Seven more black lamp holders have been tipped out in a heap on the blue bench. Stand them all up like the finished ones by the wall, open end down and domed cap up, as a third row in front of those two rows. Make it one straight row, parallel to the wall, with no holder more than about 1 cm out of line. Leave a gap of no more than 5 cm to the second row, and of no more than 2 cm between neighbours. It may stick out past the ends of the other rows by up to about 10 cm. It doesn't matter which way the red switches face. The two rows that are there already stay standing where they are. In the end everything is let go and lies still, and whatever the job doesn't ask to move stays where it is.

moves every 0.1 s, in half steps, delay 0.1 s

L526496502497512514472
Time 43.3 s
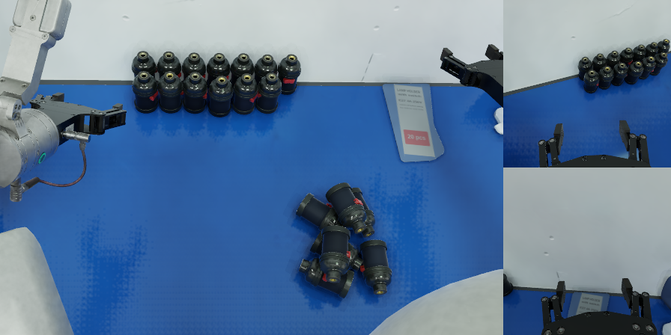C556 R598638401479528594598500521071e619631260 L463639364518559579598496481071e482631247

L552494506494526528472
L568492503494538536482
L568492501493542540500
L572492497493550546500
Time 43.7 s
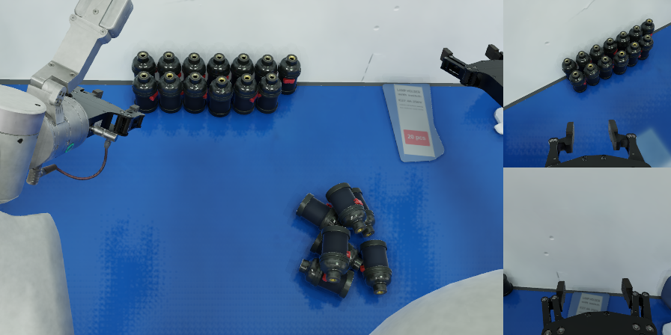C556 R598638401479528594598500521071e619631260 L473638364520566572592514462044e473628248

L577492491492558552500
L573494485492562552500e385428544
L571496483493566550500e392416557
L564498480493568550500
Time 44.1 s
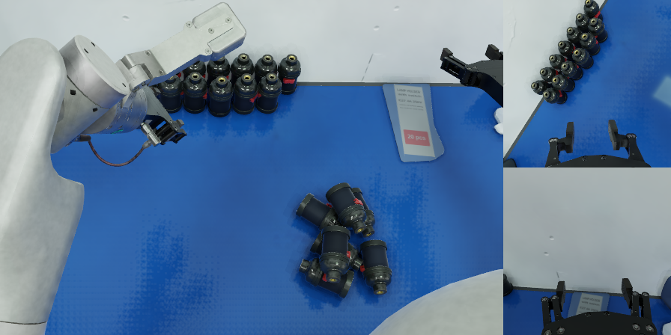C556 R598638401479528594598500521071e619631260 L489637362523578559558538428044e454617254

L564498476495568546500
L558498478495564538500
L554500476496560532500e470440560
L550500475498560528500e472440554
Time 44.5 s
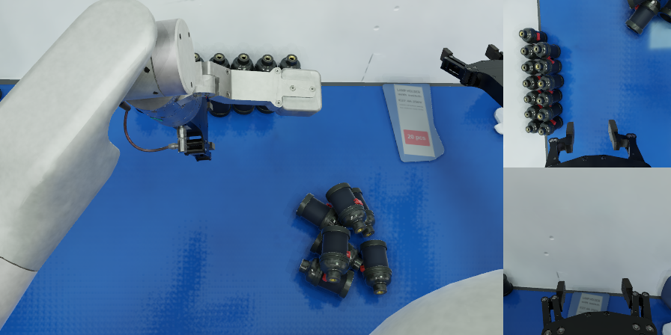C556 R598638401479528594598500521071e619631260 L502638356523587543504544410044e443605267

L546502473500562528500
L557506464498568526500
L561508456498572524500e492440558
L559510452503574520500
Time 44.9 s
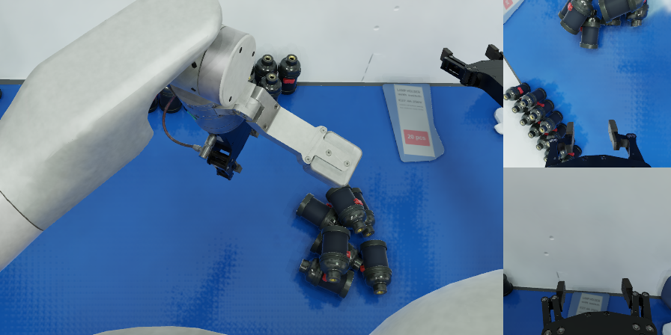C556 R598638401479528594598500521071e619631260 L514639349524592530454539420044e440595278

L560514450505576516500
L567520436505576512500
L565522430505576508500e508480531
L564530420506574504500e502476522
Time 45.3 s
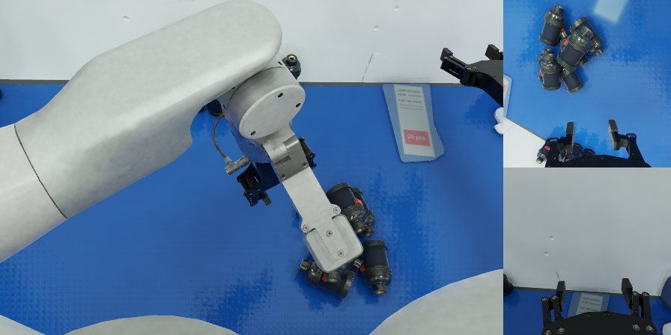C556 R598638401479528594598500521071e619631260 L527643337528594519415533460044e441591285

L556534420510570503500
L549544423508556499500
L543550431504544498500
L523532455500524500500e503498508
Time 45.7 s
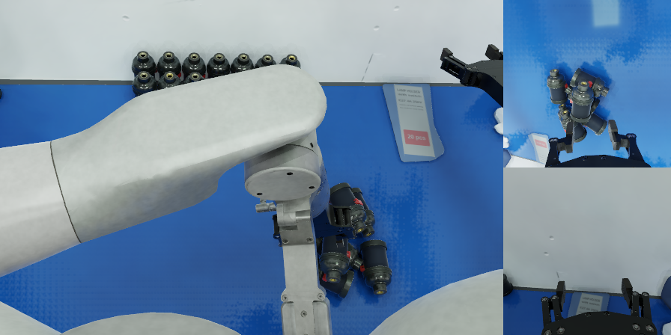C556 R598638401479528594598500521071e619631260 L539652321534594510406533508044e442589287

L509510483498506498500e499488508
L500498502
hold
hold
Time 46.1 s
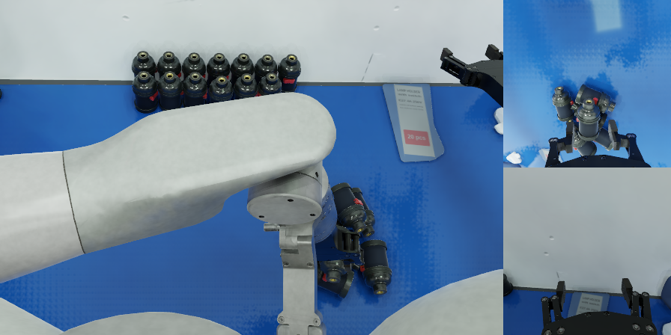C556 R598638401479528594598500521071e619631260 L540653318535593509407534510044e444590289

hold
L514518501505500510500
L528536504511500519500
L532550500509504521500
L522560502509502521500e556504554
L516554501503500512500e537488543
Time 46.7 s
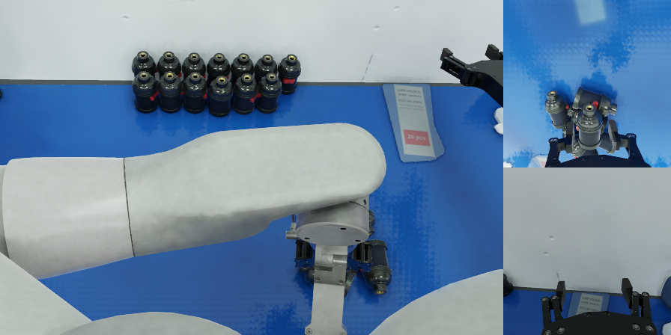C556 R598638401479528594598500521071e619631260 L544661320523596515403521512044e452594295

L510540507
L505530508
L504524502
L502514498500502500460e503486512
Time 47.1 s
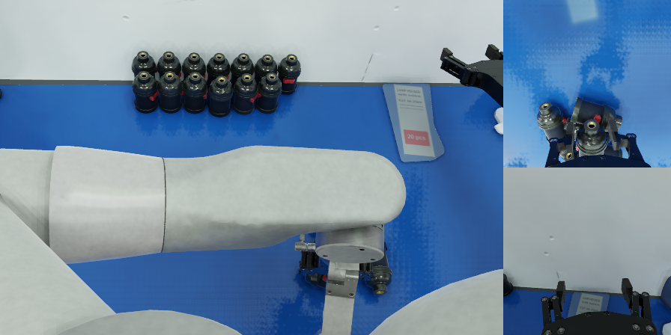C556 R598638401479528594598500521071e619631260 L546669321519597517402517512044e456593300

L502506498500502500460e501484512
L500500504502500500470
L502500500500500500475
L502500500500500500475
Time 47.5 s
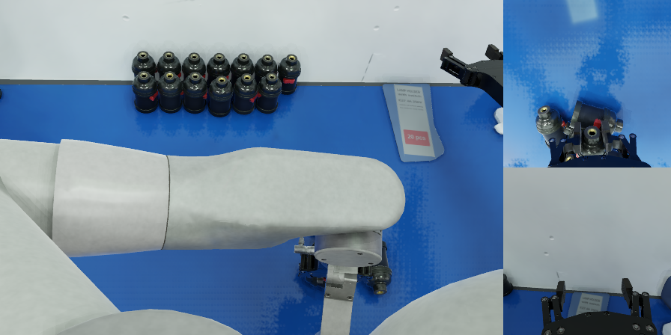C556 R598638401479528594598500521071e619631260 L546670321519597517402517513026e457591301

L502500500500500500475
L500500500
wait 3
L497468510498496494490
L493436520495490490490
L478424559488472473490
L466428584481456461490e431452459
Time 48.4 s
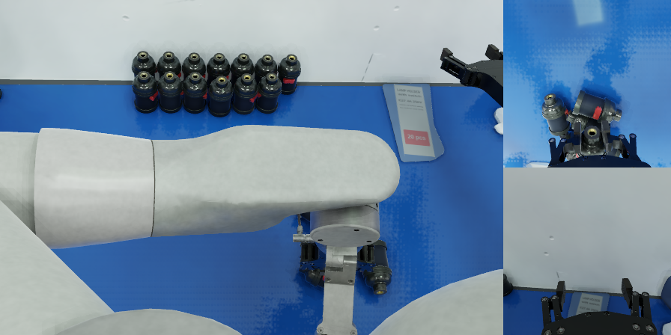C556 R598638401479528594598500521071e619631260 L546662323525596513403525506026e453588299

L449446599473444458490e437464452
L447458599469444458490
L446476590465440459490
L446484582465440461490
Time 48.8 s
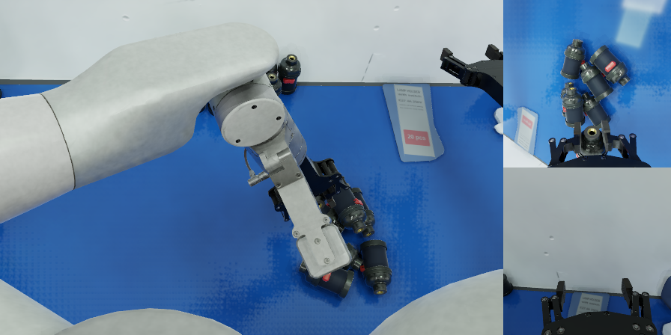C556 R598638401479528594598500521071e619631260 L538652340551586507421549463026e442583291

L447490575464440463490
L447492573464438463490
L445496570466438464490
L443500568466438464490e494528468
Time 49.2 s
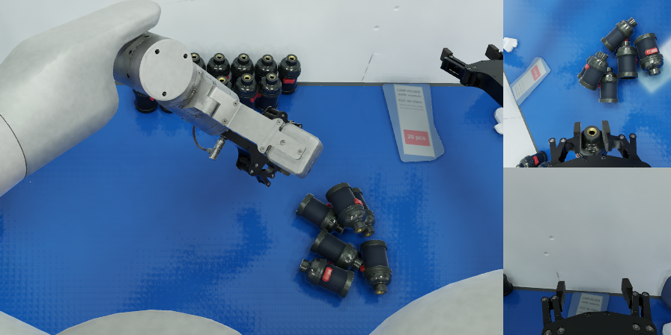C556 R598638401479528594598500521071e619631260 L528648355569571512462550422026e438584284

L441504566471436460490e494534464
L441506564475436458490
L432512561477438454490
L429514563481440451490
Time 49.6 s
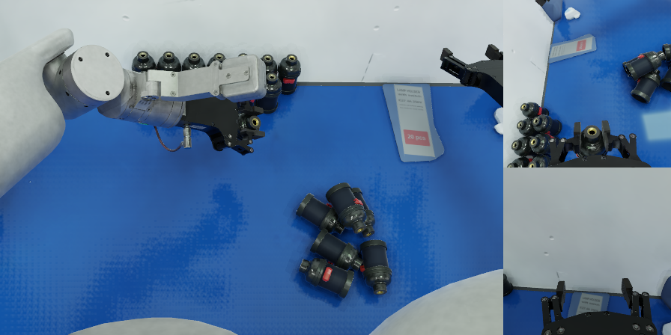C556 R598638401479528594598500521071e619631260 L517648370579552534517535408026e438590278

L422526561485444449490
L422530561490448445490
L429542547493460451490
L438548534495470460490
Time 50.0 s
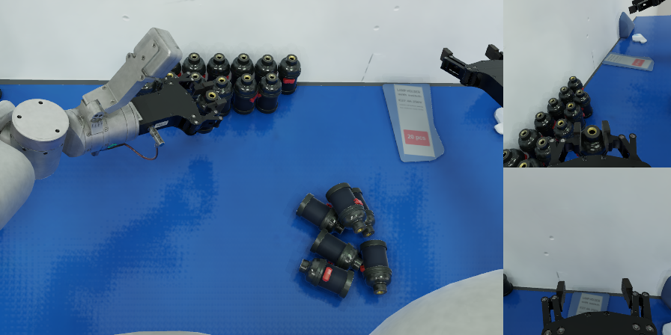C556 R598638401479528594598500521071e619631260 L502651383576525560560511421027e441599274

L455552519498482474490
L471550510499490486490e549546513
L484542505498494494490e541534513
L488534503
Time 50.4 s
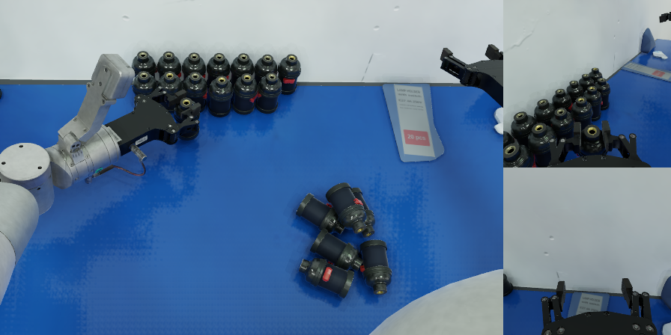C556 R598638401479528594598500521071e619631260 L494662386571513569569498428027e450608276

L494518502
L498502504
L498496504
L498496504
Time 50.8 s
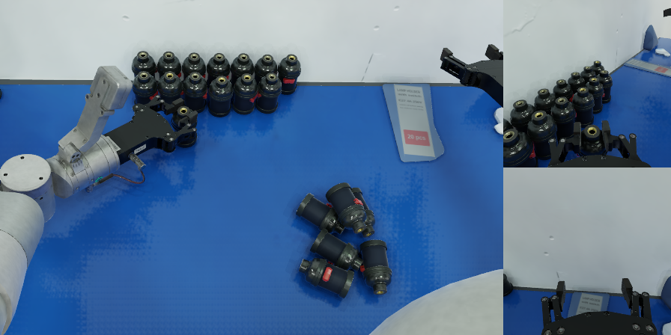C556 R598638401479528594598500521071e619631260 L493665386571514569570498428027e453610277

L498496504
L498496504
L498496502
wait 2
L500500500502500500516
L500500500502500500516
L500502500500500500513
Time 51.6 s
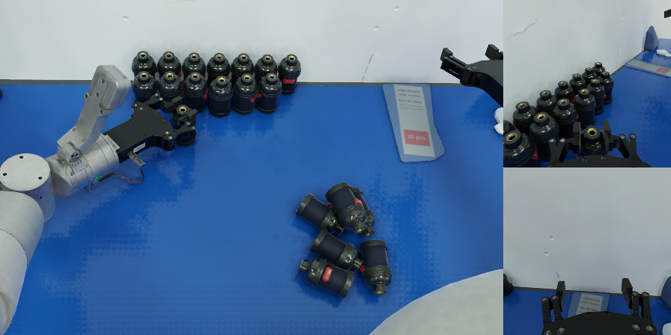C556 R598638401479528594598500521071e619631260 L493664387571513569570499429033e453610278

hold
hold
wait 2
L508478497500504504500
L516458495497506510500
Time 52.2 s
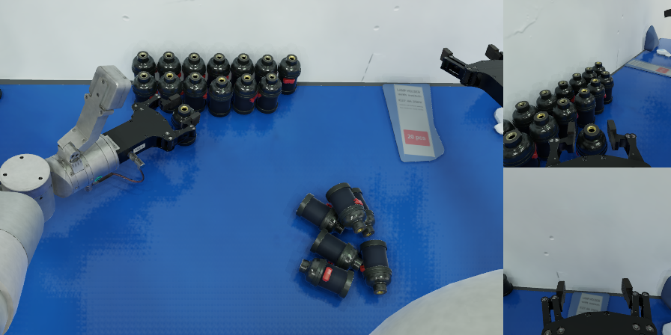C556 R598638401479528594598500521071e619631260 L493664387571513569570499428041e452609278

L544462495496516530500
L575474495493528546500
L587472492494538552500
L585476486498544554500
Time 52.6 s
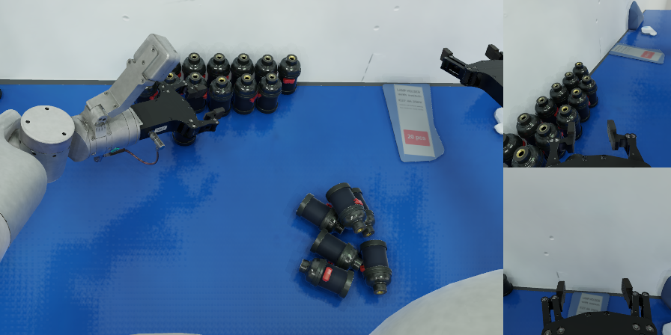C556 R598638401479528594598500521071e619631260 L504658385575535557557511418041e445602278

L582482480500548554500e508466553
L580484475500552552500e522470562
L576482469503556546500
L572484467507558545500
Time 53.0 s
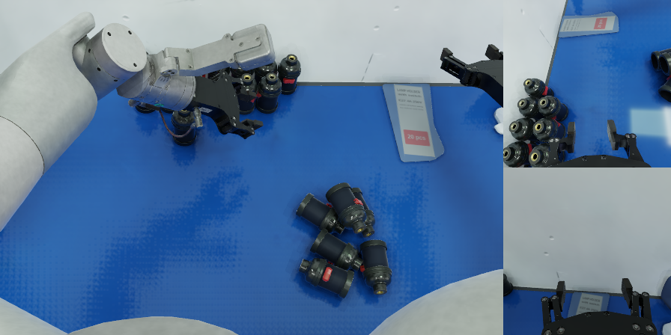C556 R598638401479528594598500521071e619631260 L520656380570565529516525405041e447594289

L567490463509560543500
L567490457511562541500
L566490450515562539500
L566492442517564537500
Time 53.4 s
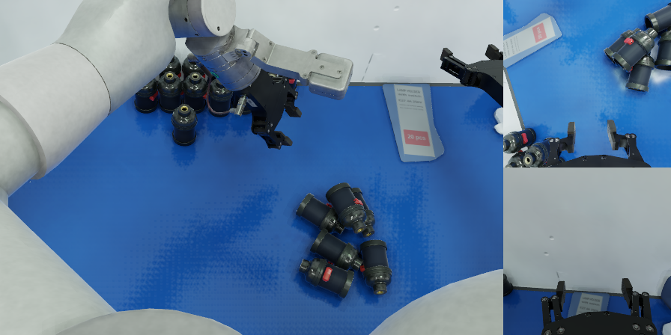C556 R598638401479528594598500521071e619631260 L535654370551586505459529413041e456586303

L563494430520564535500
L564494422522564534500
L563498406522560532500
L559500396522554532500
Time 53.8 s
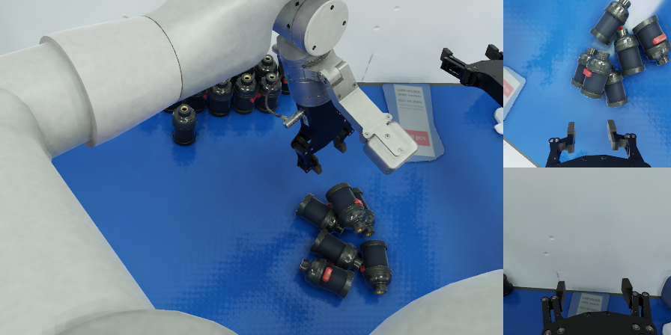C556 R598638401479528594598500521071e619631260 L546653357531595501423525441041e463581310

L545510405514540523500e534460528
L535518422507528515500e532462524
L511514463503512508500
L505506486
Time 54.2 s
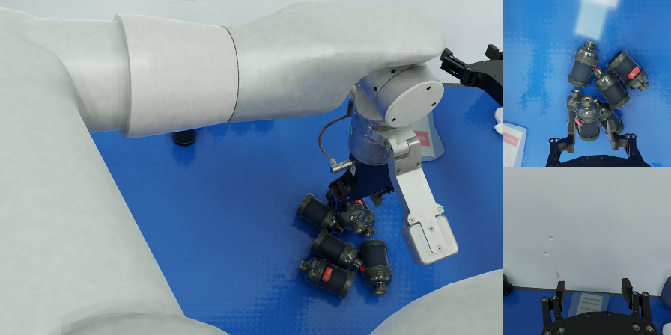C556 R598638401479528594598500521071e619631260 L554655340517598503408517464041e469575315

hold
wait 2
L510518503499502512500
L520530505498502524500
L520542503498502526500
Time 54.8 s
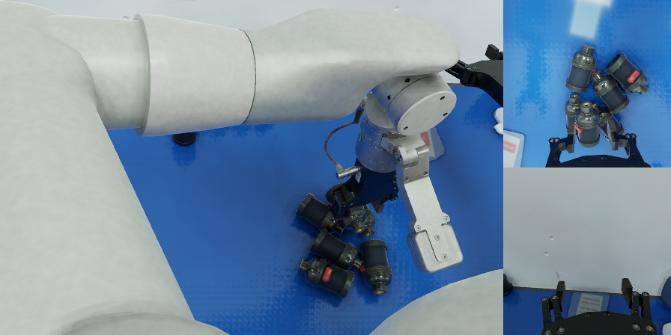C556 R598638401479528594598500521071e619631260 L556658340511599503407511465041e474575317

L510550503498502522500e579480521
L502550498499502512500e551478514
L497536508504502506500
L496528502
